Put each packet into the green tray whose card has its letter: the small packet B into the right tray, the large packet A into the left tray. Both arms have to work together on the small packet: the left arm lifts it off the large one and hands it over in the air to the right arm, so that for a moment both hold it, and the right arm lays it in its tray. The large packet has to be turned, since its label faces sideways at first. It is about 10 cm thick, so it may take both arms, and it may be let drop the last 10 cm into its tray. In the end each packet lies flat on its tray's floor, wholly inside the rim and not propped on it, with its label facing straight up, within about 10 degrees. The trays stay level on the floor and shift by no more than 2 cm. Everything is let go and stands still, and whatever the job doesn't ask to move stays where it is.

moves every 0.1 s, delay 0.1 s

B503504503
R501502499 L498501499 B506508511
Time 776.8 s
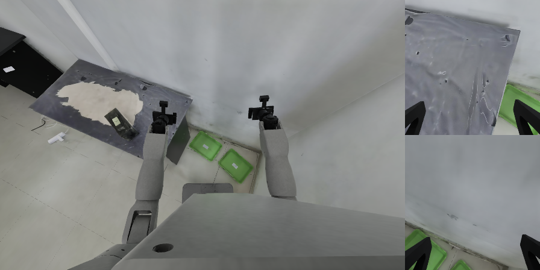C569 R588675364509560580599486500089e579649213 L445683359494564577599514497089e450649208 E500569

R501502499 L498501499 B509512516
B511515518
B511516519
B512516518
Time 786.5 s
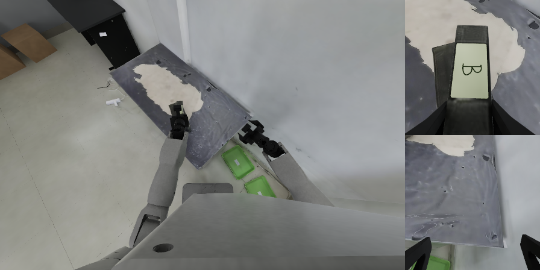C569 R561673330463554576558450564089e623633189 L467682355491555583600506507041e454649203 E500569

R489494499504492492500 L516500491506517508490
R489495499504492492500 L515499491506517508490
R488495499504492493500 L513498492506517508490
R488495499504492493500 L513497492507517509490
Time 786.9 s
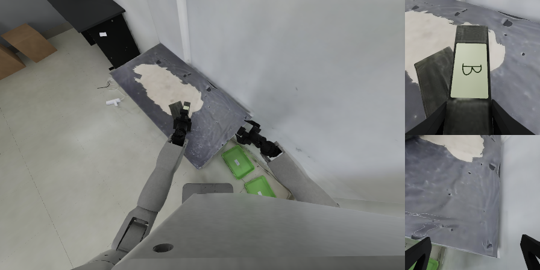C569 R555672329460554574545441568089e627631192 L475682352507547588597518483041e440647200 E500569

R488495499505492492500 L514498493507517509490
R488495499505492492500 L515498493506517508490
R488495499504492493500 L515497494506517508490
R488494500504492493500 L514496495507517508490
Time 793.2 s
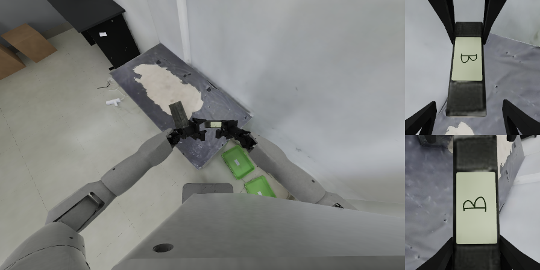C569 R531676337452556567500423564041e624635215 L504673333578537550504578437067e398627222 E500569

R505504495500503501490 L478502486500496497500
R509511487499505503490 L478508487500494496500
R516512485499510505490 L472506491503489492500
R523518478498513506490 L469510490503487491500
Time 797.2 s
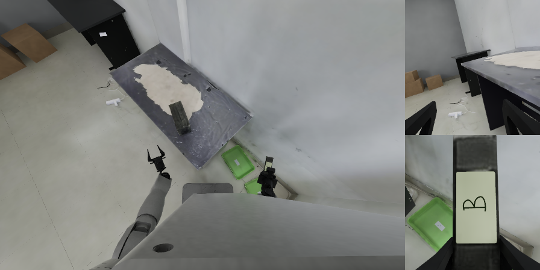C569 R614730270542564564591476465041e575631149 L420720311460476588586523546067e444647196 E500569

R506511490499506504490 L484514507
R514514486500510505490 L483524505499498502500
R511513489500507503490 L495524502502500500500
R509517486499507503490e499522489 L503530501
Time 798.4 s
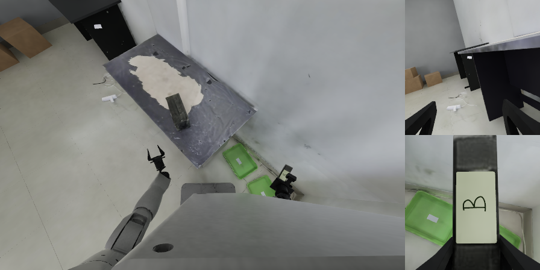C569 R627718258549571550579489440041e569625142 L415720313460475588585526546067e439647201 E500569

R520520481498511505490e495530494 L501541500499500499500e501536503
R513516488499507502490e496530492 L501528502503501499500e497537496
R500511497e498526491 L500514503505501500500e499533490
R503515493500505503490e496527493 L498522502504500500500e498533495
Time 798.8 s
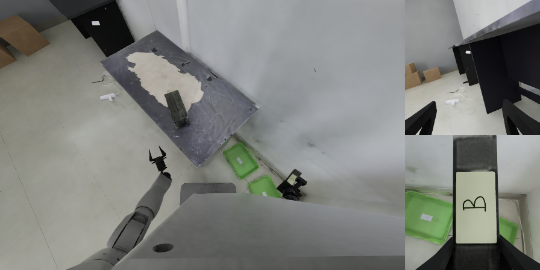C569 R634711254552574544573490432041e568623140 L416720313460475588585525546067e440647201 E500569

R512521484499510506490 L498538499
R520523480499512506490 L500544499498500500500
R512516488499507503490 L499529501502501500500
R500511497 L499513504504501500500
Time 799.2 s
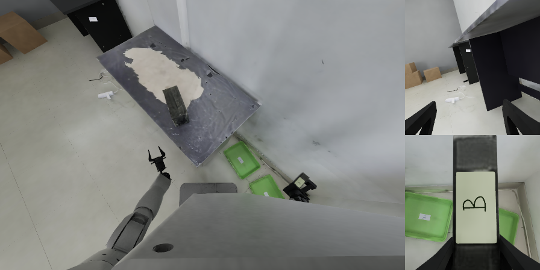C569 R640706247552578536563493423041e566622139 L416722312460477588585526546067e440647201 E500569

R503514494501505503490 L499521502503500500500
R513521485500510505490e497529499 L497536499
R520523480499512505490e498532501 L499543499497499500500
R511516491499506503490 L499529501502500500500
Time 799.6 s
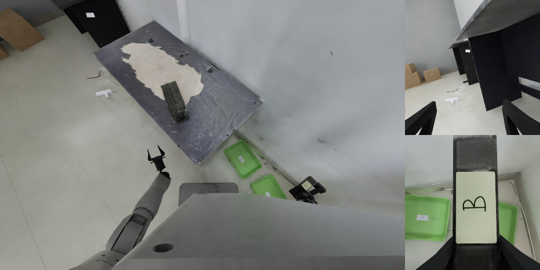C569 R644702243550581530555497417041e564621138 L414721312459476588585526546067e439646200 E500569

R504509498 L502514503503501499500
R505514495500504502490 L502522503
R511520487500509505490e497532501 L500534501e501531502
R517523483499511505490e498538503 L497540501499499501500e502537505
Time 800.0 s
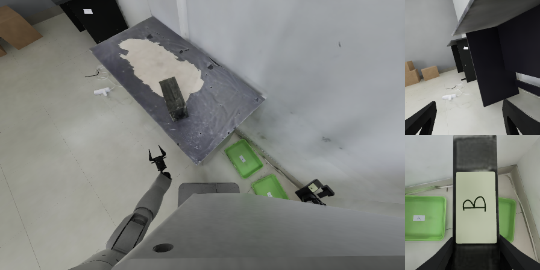C569 R648698238549583525548497412041e563622139 L417722313460477589586526545067e439647200 E500569

R509517493500506503490e500537499 L497527502504500500500e499537496
R501510501e501531496 L499515503505501499500e499533489
R502518498501502502490e501532497 L502523502504501499500e498533494
R507529492500505503490 L500537499e502535500
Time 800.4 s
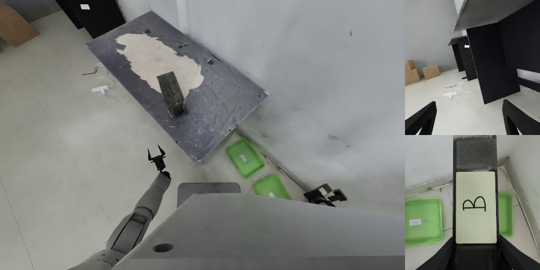C569 R651691237548585523542500409041e563622139 L416720313460475588585525546067e439647201 E500569

R512534487498507502490 L498543498498499501500
R505525493499504502490 L498529501502500500500
R499514501e503527496 L502515503504501499500
R499522501501501501490e506526495 L501522503503501500500
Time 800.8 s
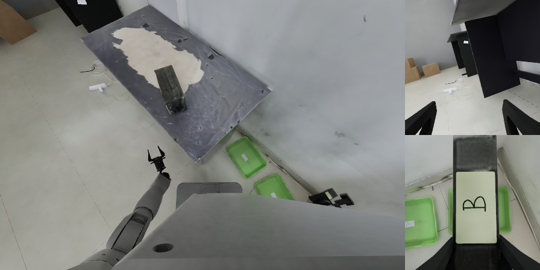C569 R653689235546587519537501407041e563622140 L416719313460475588585524546067e439647201 E500569

R504533497 L498536499
R504542495499502500490 L497543498497499500500
R501529497 L499529501502500500500
R500516500 L500514504503500500500
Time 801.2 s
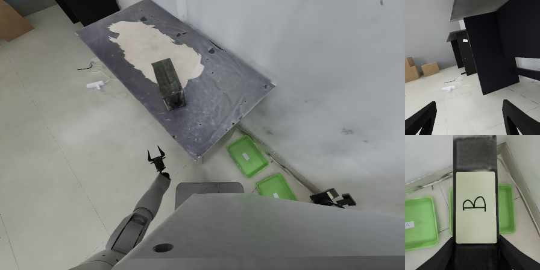C569 R655689233547586517535500406041e564621139 L415721312460476588585526546067e439646200 E500569

R500522501 L501521503
R500534500e504528498 L499532501e499530502
R499542500e505534498 L500539502499499499500e500535504
R499531499 L501528502503501499500e497536496
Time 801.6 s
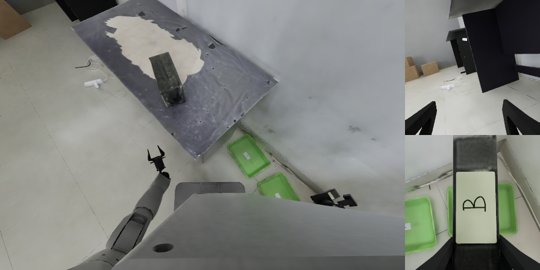C569 R655690233547586517534500406041e564622139 L415722313459477588585526546067e439647200 E500569

R499517501 L501515502504501500500e498526494
R499523502e502526499 L500517501503501500500e499526495
R501536500e503527500 L497527498
R500545498 L499530499
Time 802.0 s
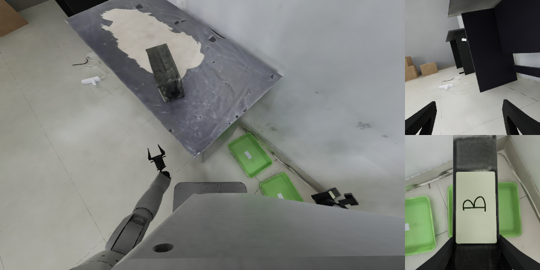C569 R655688234548586518534501406041e565621139 L416718314460474588585524546067e439646200 E500569

R499532500 L499521499
R499531501 L498515500
R500535501 L499512500
R500540500e503521505 L499511501e503516497
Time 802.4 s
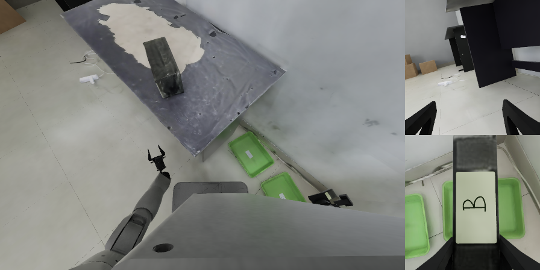C569 R655696232547586517535500406041e565622140 L416719313460475588585525546067e439646199 E500569

R500529502 L499509501
R499529502 L500507499
R500533502 L503504499
R500540501 L502502500
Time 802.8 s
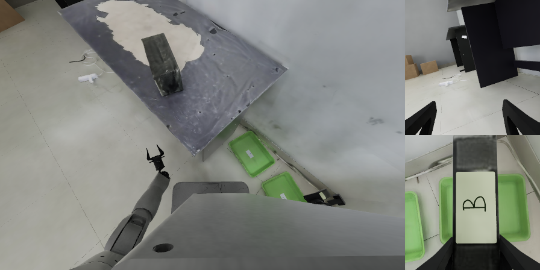C569 R655704233548586518535500406041e566624141 L415718313460474588585525546067e439646199 E500569

R499527501
R500525502
R501531503
R500540501
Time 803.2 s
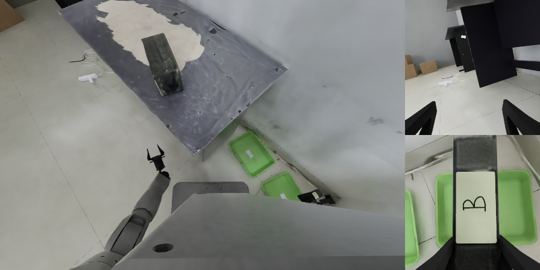C569 R655716232548586517534500406041e568626144 L415718313460474588585525546067e439646199 E500569

R498527502
R500525502
R501531503
R500539501e514510512
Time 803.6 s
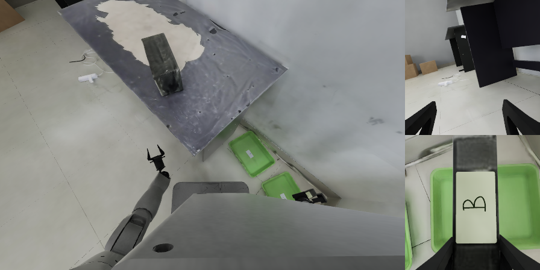C569 R655728232548586517534500406041e570629148 L415718313460474588585525546067e439646199 E500569

R498526502e512506507
R501525502
R504530502
R502539501
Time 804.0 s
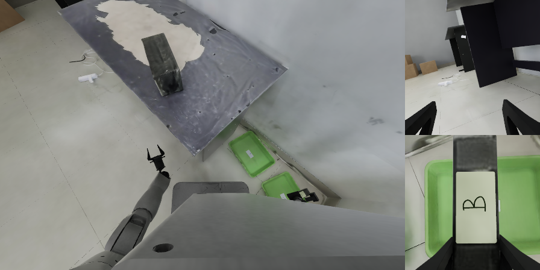C569 R655740232548586517534500406041e573632152 L415718313460474588585525546067e439646199 E500569

R498526503
R498526503
R501531504
R501540499
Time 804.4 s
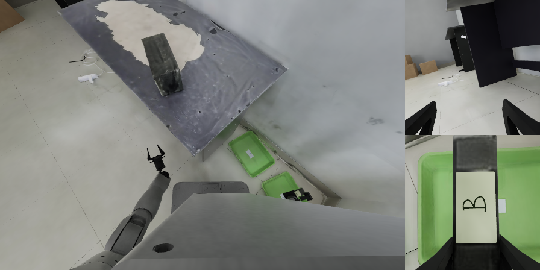C569 R655751232547586517534500406041e576635158 L415718313460474588585525546067e439646199 E500569

R499525503
R500524505
R501531505
R500540498
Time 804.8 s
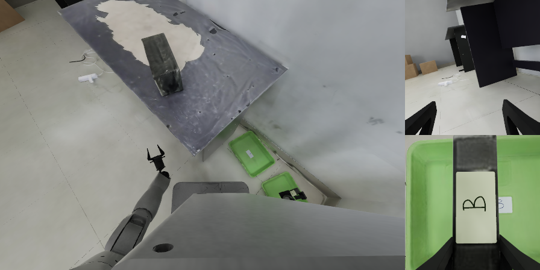C569 R655763232548586517534500406041e578639165 L415718313460474588585525546067e439646199 E500569

R499525504
R500524505
R502530505
R501535499
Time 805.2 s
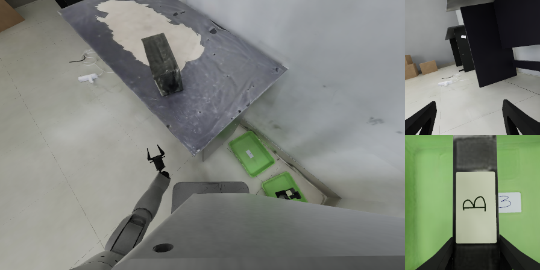C569 R655775232548586517534500406041e581643174 L415718313460474588585525546067e439646199 E500569

R500524505
R501518506
R502517504
R501517501
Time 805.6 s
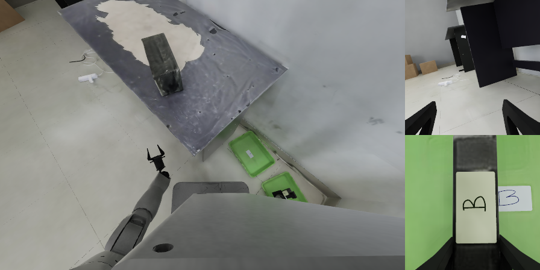C569 R655784233547586517534500406041e583645184 L415718313460474588585525546067e439646199 E500569

R500514502
R501511503
R502508503
R501507502
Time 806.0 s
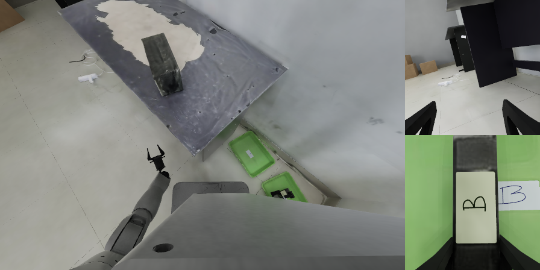C569 R655788233547587517534500406041e585647191 L415718313460474588585525546067e439646199 E500569

R501507501
R501508501
R501509502
R501505503
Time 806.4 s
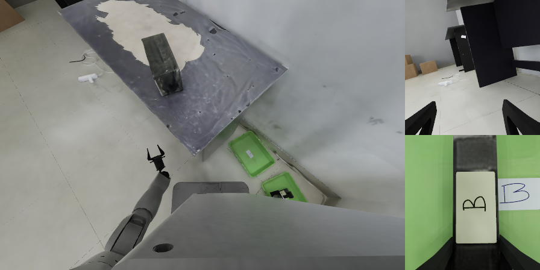C569 R654791232547587517534500406041e587647195 L415718313460474588585525546067e439646199 E500569

R501502503
R501501503
R501501501
hold
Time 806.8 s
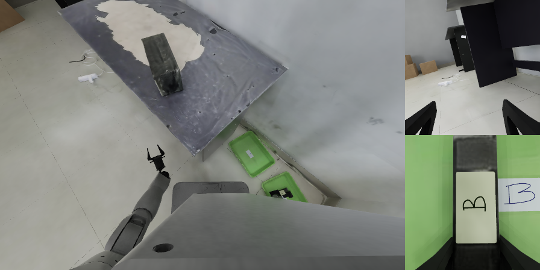C569 R655791233547586517534500406041e587647197 L415718313460474588585525546067e439646199 E500569

hold
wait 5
R500500500500500500532 L500498499499499498460
R500500500500500500532 L500496499498499497460
R499501500500500501528 L500491498496499494460
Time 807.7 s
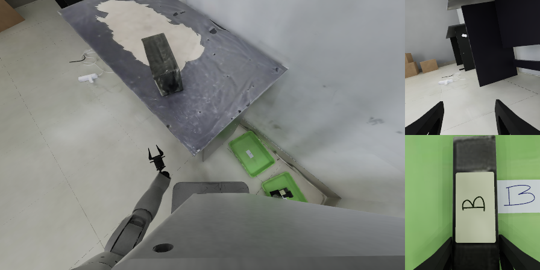C569 R655791234547586517534500406064e587647197 L416717314459476588586522547031e439646196 E500569

R499501501500500501508 L499487497494498491469e506497464
R500495501 L496480495492497488485e507494455
R500489501 L499480490490495485500
R499478498 L513481491489499484500
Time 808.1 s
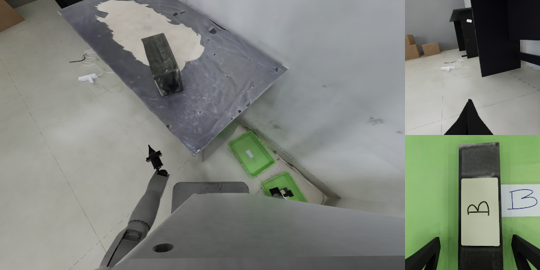C569 R656788236548586519535501406071e586646192 L414710314451494587586514549000e439643184 E500569

R494471494 L505477493489498485500
R491467495500498500500 L499477495491498488500e495490472
R491467497500497500500 L496478497493498490500e497492478
R492469501501497500500 L501484497493498490500
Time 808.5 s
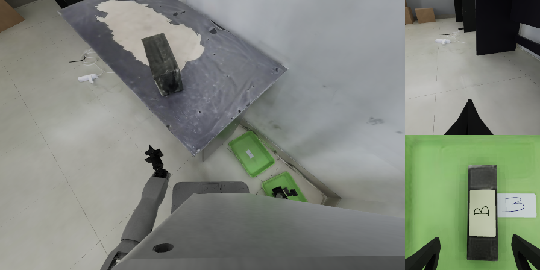C569 R654773236547586520538500407071e582643176 L415701312449517584586503551000e437639171 E500569

R491469506502495499500 L503486496493498489500
R488470509502494499500 L503484496493499490500
R486470512502493499500 L500483497493498490500
R484472513501492499500 L500483498493498490500
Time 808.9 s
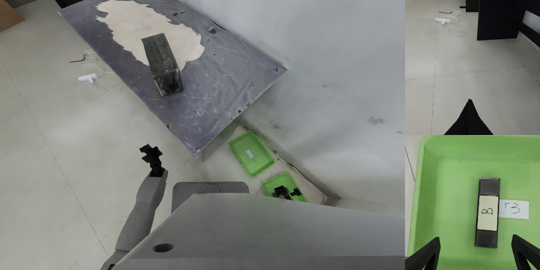C569 R652762241547584526545502411071e580639166 L416696311451533581584496554000e436637167 E500569

R483473515502491499500 L501483498494498490500
R484473515502491499500 L500483498494498491500
R490484507501495499500 L500490498496499495500
R491483508501495499500 L500490498496499494500
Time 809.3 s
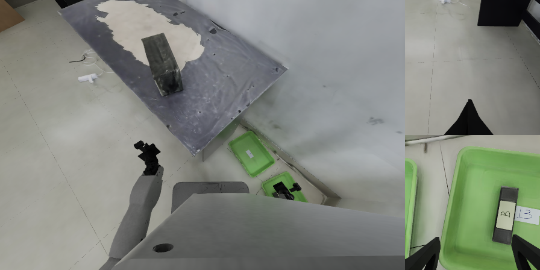C569 R646751248545582534555504416071e579636158 L416689311454545577582489556000e436636164 E500569

R488478511501493499500 L500489497494498491500
R484471519503490499500 L500484497493497490500
R491482511501494499500 L501487500496499495500
R493483509501494499500 L503489500496499494500e513504500
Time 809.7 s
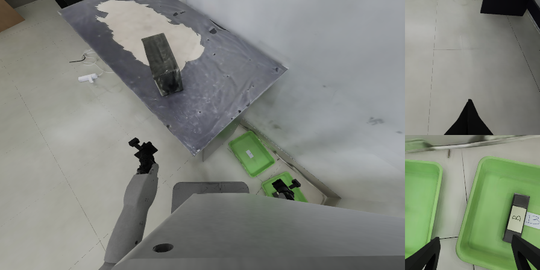C569 R641742254543581540563505422071e579633154 L416684310457556571579485559000e437636164 E500569

R490478513501492498500 L502489498494498491500e518506502
R486471519503490498500 L502484498494497489500
R492482510501494499500e496497493 L504487502497499494500
R492482509501495499500e495497494 L502487502497499494500
